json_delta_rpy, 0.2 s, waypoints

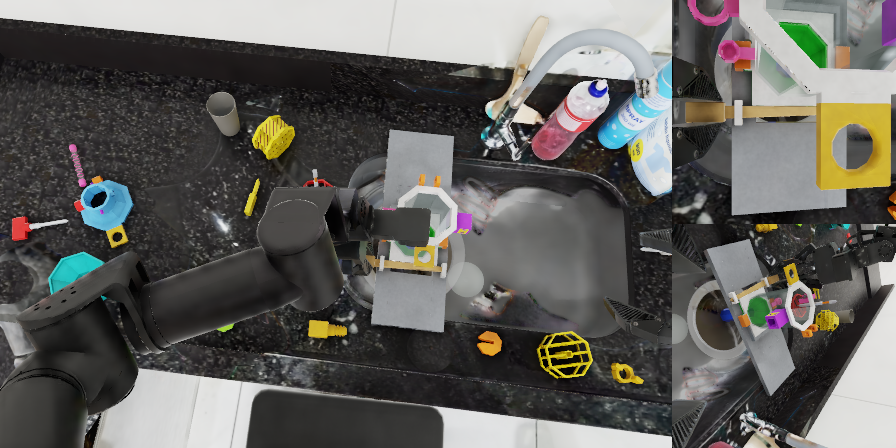R 360 -310 211, 41 71 -57, 87 -49 1, 102. L 374 23 35, 0 -25 -97, -100 0 0, 19. Camera 160 48 884, 31 4 -95, 12 -99 0

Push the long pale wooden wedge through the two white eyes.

{"right": {"position": {"x": 0.1, "y": 0.1, "z": 0.1}, "grip": 1.00}, "left": {"position": {"x": 0.2, "y": -6.9, "z": 0.0}, "rotation": {"roll": 0.0, "pitch": -0.1, "yaw": -0.2}, "grip": 0.03}}
